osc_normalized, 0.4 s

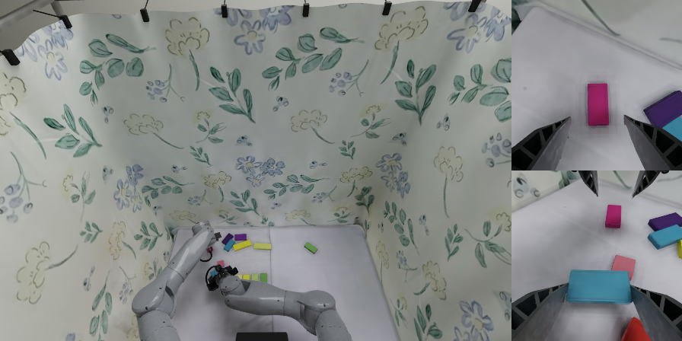R 434 206 52, 59 39 -71, 55 -84 -1, 58. L 568 268 62, 31 16 -94, 46 -89 0, 55. Camera -40 -7 1254, 68 2 -73, 0 -100 -3

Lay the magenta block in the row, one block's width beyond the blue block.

[0.003, -0.013, -0.010, 0.000, 0.000, 0.000, 0.56, 0.000, 0.000, 0.000, 0.000, 0.000, 0.000, -0.39]
